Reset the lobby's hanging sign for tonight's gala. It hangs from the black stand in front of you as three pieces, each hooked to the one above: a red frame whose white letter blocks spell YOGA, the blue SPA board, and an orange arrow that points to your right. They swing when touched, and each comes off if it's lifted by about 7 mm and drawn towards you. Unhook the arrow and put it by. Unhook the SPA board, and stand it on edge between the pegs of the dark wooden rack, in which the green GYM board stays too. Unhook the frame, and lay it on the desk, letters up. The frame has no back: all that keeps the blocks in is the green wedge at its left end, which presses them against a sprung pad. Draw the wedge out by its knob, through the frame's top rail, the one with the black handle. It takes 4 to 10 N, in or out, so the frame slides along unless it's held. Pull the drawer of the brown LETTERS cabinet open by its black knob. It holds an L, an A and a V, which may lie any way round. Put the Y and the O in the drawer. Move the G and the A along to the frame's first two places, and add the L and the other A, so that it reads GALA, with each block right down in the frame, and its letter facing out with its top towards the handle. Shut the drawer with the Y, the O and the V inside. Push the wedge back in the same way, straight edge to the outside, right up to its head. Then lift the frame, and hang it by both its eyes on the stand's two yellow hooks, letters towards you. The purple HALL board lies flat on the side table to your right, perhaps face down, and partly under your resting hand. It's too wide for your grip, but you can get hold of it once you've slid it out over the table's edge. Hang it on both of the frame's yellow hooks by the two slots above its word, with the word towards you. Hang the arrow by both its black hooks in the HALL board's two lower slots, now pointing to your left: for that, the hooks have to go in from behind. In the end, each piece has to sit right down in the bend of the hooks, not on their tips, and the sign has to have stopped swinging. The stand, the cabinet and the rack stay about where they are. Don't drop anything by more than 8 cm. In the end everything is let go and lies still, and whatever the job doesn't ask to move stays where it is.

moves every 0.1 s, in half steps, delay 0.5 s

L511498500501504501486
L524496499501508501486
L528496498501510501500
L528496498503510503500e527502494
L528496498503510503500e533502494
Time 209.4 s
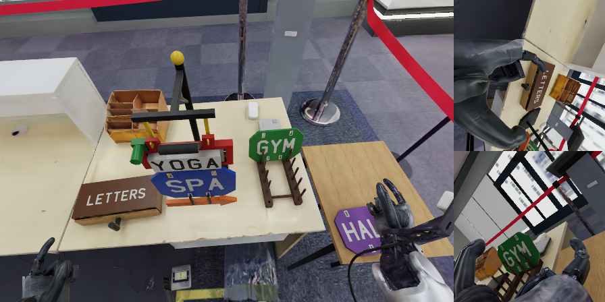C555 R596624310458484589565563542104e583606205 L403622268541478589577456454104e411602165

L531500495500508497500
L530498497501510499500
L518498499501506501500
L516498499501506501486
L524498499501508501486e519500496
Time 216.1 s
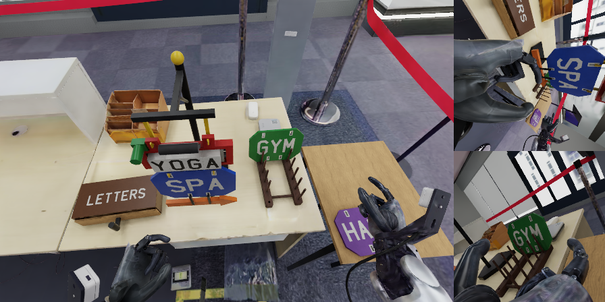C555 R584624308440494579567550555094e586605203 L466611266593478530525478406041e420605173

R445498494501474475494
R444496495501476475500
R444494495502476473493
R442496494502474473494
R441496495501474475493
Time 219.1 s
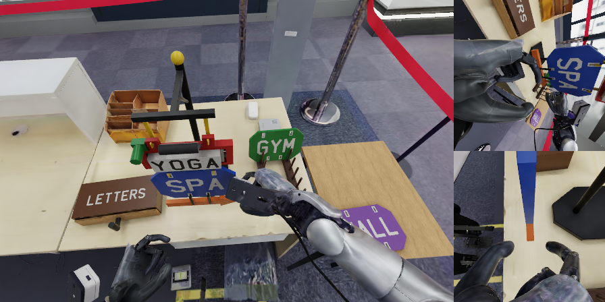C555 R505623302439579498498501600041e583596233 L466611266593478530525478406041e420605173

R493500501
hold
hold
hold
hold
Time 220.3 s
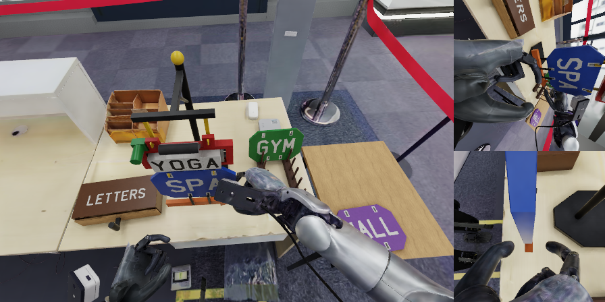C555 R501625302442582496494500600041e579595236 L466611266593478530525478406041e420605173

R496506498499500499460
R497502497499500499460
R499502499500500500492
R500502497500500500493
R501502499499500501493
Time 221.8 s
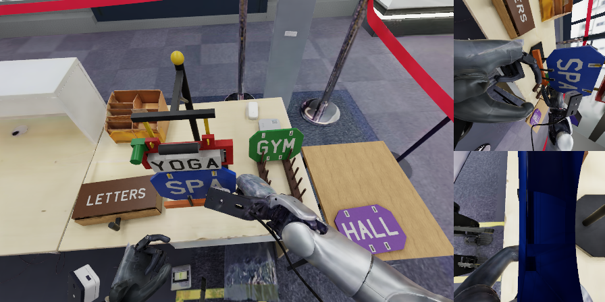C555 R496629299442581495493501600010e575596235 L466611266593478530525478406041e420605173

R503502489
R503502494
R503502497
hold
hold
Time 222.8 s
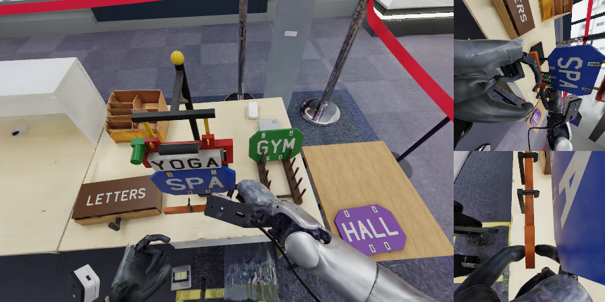C555 R496629296442581495493501600010e577597233 L466611266593478530525478406041e420605173

hold
hold
hold
hold
hold
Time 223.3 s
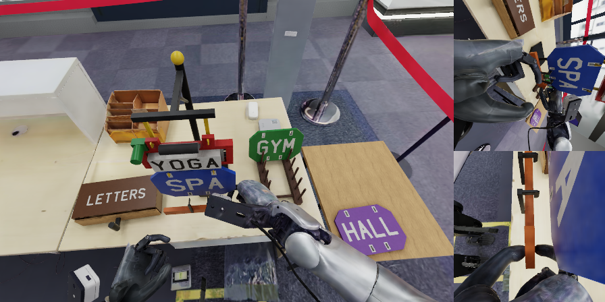C555 R496629296442581495494501600010e577597232 L466611266593478530525478406041e420605173

hold
hold
hold
hold
hold
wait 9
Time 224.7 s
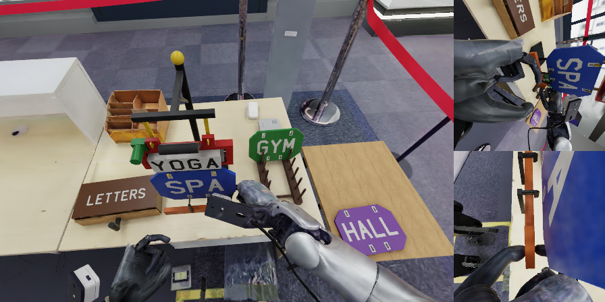C555 R496629296442581495494501600010e577597232 L466611266593478530525478406041e420605173

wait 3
R528510498509502497493
R557520496516502496493
R571528491517502495493
R570526493516504496493
R570528493516504496493
R571526494516504496493
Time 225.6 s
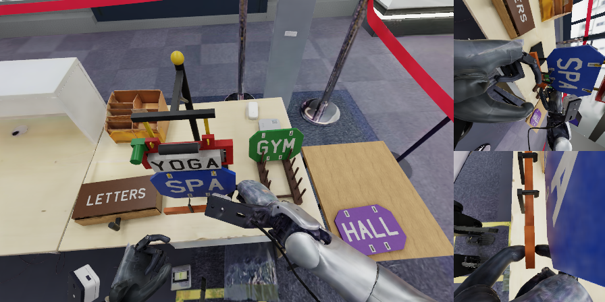C555 R497629296442582497494500600010e578598232 L466611266593478530525478406041e420605173

R572526495513504496493
R572526498513504496493
R571528500513504496493
R571528500512506495493
R571526500510506496493
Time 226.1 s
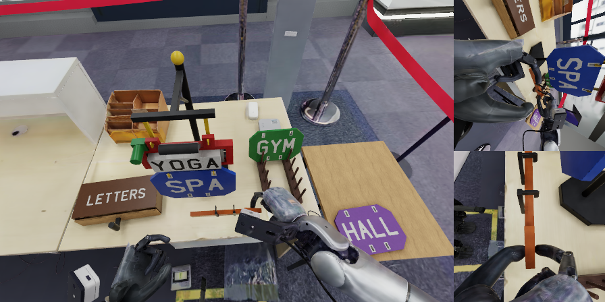C555 R514634294445582512497484599010e589598225 L466611266593478530525478406041e420605173

R571526500510504496493
R572528501510504496493
R571526503510506496493
R564524501507506496493
R541516500504504496493
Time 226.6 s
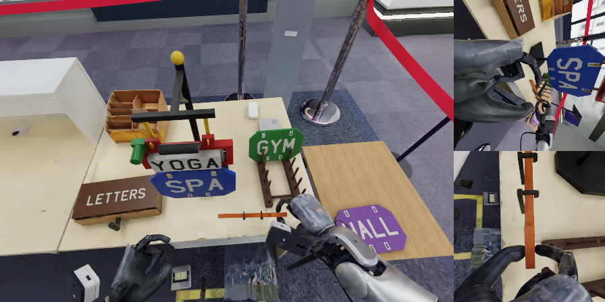C555 R532640294448582524500471596010e597598219 L466611266593478530525478406041e420605173

R531516501504502499493
R528520501504502499493e482514489
R524520502e479514489
R509522497
R500520500
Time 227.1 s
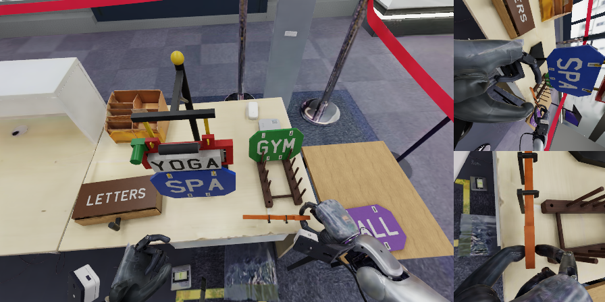C555 R548646294451581533502463593010e600597216 L466611266593478530525478406041e420605173

R497514503
R498504504
R499500499501500501515
R499498496501500501515
R497500491501500501528
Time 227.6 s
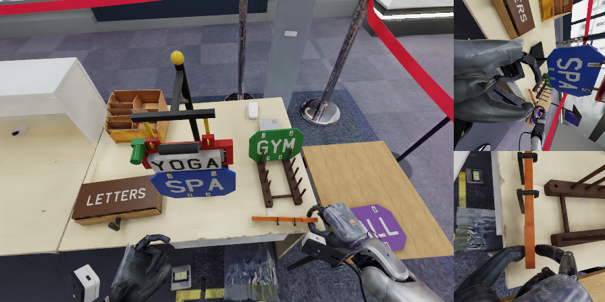C555 R554651294453581536503461592010e597599214 L466611266593478530525478406041e420605173

R500500489500500500521e494508481
R500500489500500500510e495508480
R497500491
R497500497
hold
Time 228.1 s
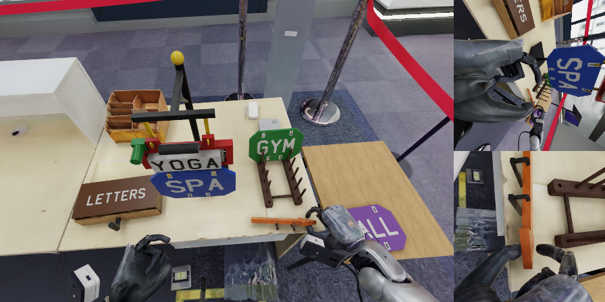C555 R553653294453580536503460592022e596600214 L466611266593478530525478406041e420605173

hold
R516498493
R532496484
R543480485
R543462487
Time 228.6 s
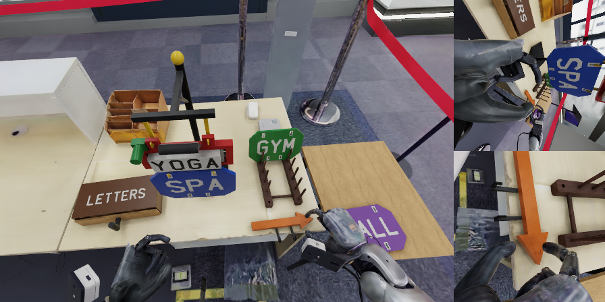C555 R554653292453580536503460592036e596600211 L466611266593478530525478406041e420605173

R517442498494500500500
R487432504490498501500
R451428512490496504500
R431434517486496505500
R419432521486494505500
R416430524487494507500
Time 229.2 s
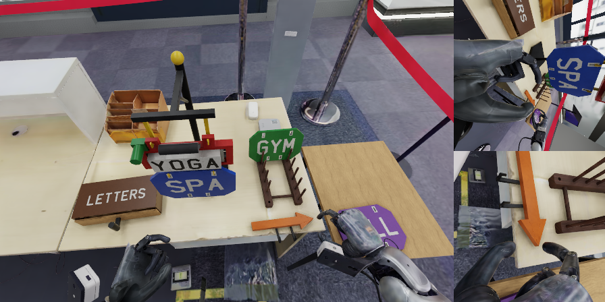C555 R560647289452580536503461592036e603597208 L466611266593478530525478406041e420605173

R414430522487494507500e468510538
R414430522487494507500
R413428524486496508500
R413428524486496508500
R413426524487494507500
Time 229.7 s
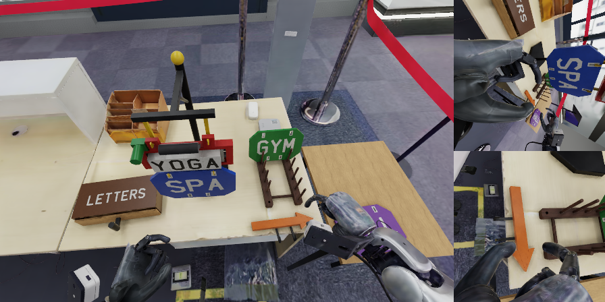C555 R546630293449583523501474597036e606594211 L466611266593478530525478406041e420605173

R414426522487494507500
R411426522487494507500
R410428521487494507500
R447454514494496505500
R480480505
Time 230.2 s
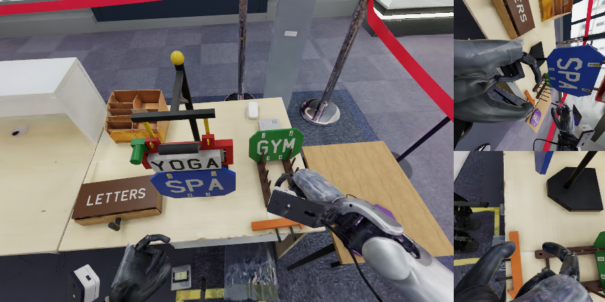C555 R525614298445583508499489599036e596596223 L466611266593478530525478406041e420605173

hold
hold
hold
hold
hold
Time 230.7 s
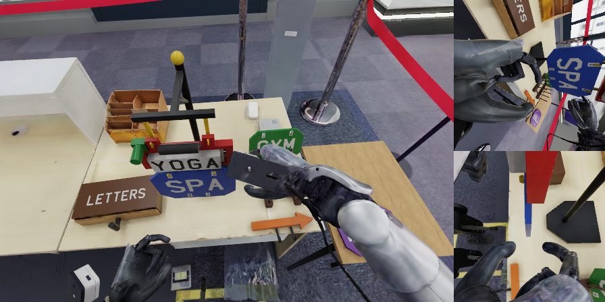C555 R508600302441581498495499600036e582594235 L466611266593478530525478406041e420605173

hold
R485496498
R468494497497498500500
R458490498
R458488498
R472492499
R485496498
R496498501500502500462e485508492
R499498501500502500462e488506492
R499500499499500501490
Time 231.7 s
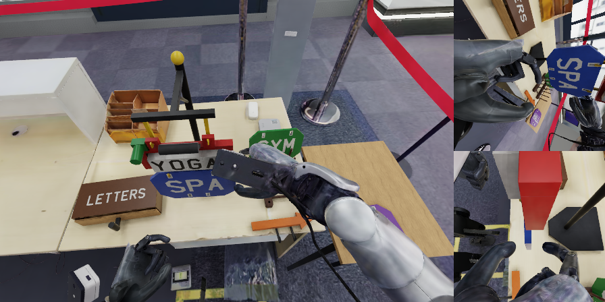C555 R501599302441581496494501600036e578594237 L466611266593478530525478406041e420605173

R500502500500500500495
R500502500501500501495
R500500500501500501495
R501492499
R501484499
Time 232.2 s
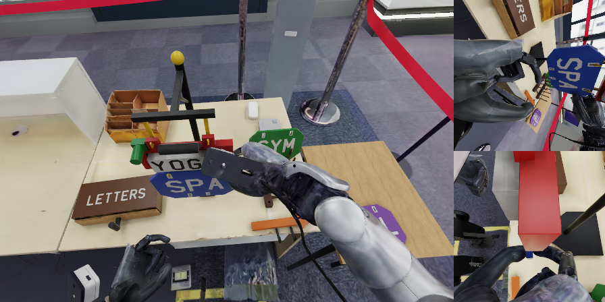C555 R498598302441581496494501600008e574595237 L466611266593478530525478406041e420605173

R502486493
R501494486
R502500485e491514481
R502502490e486514483
R499500490
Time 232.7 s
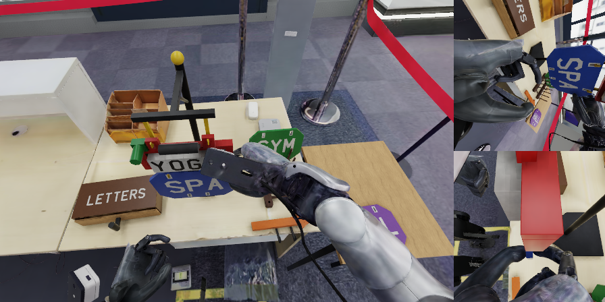C555 R498597301441580496494501600008e574595237 L466611266593478530525478406041e420605173

R500498489
R502500487
R503500489
R503502492e484512482
R503502494e482510484
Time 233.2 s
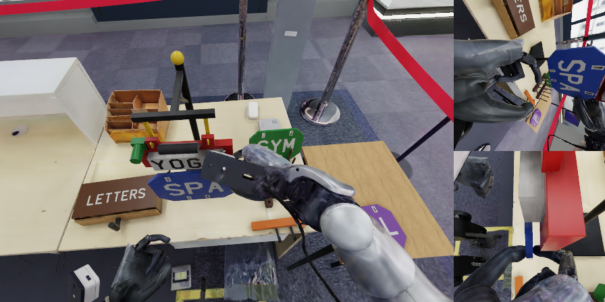C555 R498596299441580496494500600008e572597235 L466611266593478530525478406041e420605173

R497498494
hold
hold
hold
hold
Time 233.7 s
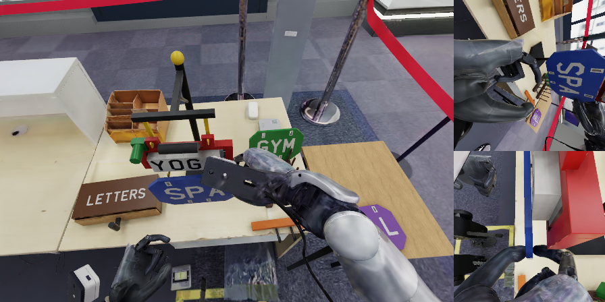C555 R499596296441581497494500600008e572598232 L466611266593478530525478406041e420605173

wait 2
R528508498502498496495
R557514494505494490495
R571520494505494487495
R571520505503496492495
R573518517502498493495e539498489
R570518519502500493495e534496490
R564516525502502496495
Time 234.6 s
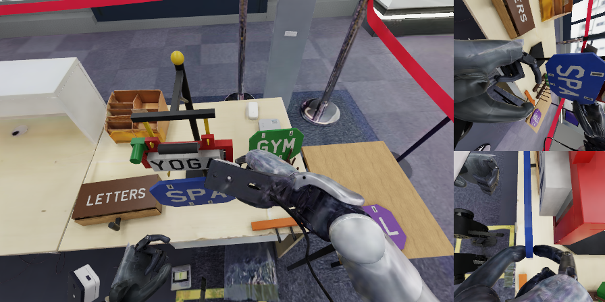C555 R502596295442581496492499600008e573599231 L466611266593478530525478406041e420605173

R567514533
R567510539500502494495
R564508542
R561506545500504497495
R561506545500506497495
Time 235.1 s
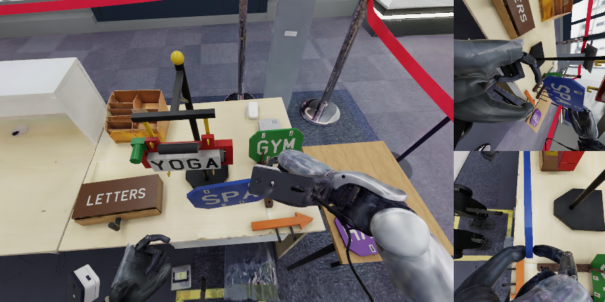C555 R519600298447585497489497599008e585598229 L466611266593478530525478406041e420605173

R559506546
R559506549499504499495
R555504544
R534500528
R529500525501504499495
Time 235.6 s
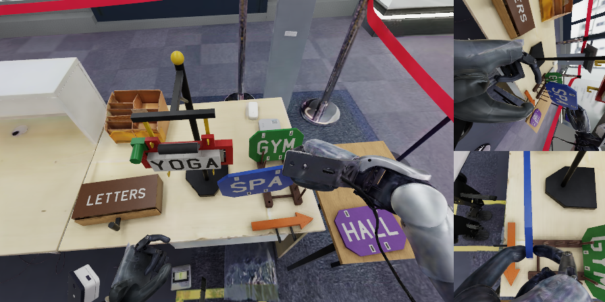C555 R534603307449586497490497599008e593593232 L466611266593478530525478406041e420605173

R529502525
R527500524
R523500519
R518500516499502499495
R516500515
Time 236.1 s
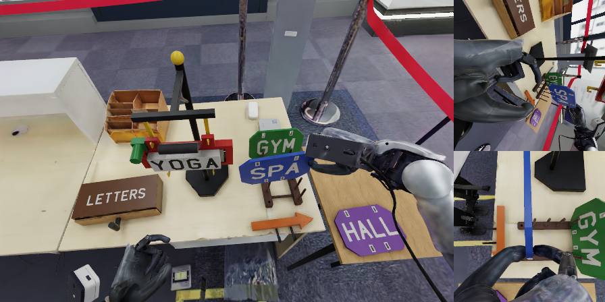C555 R546605316450586498492498600008e596588236 L466611266593478530525478406041e420605173

R514498512
R511498509
R511500509
R512500510
R512498510
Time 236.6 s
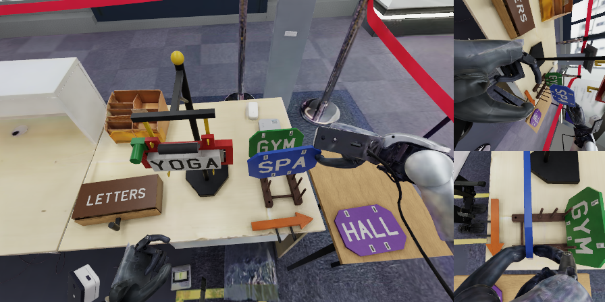C555 R551606321450587498493498600008e597585239 L466611266593478530525478406041e420605173

R508498506
R506498503
R504500502
hold
hold
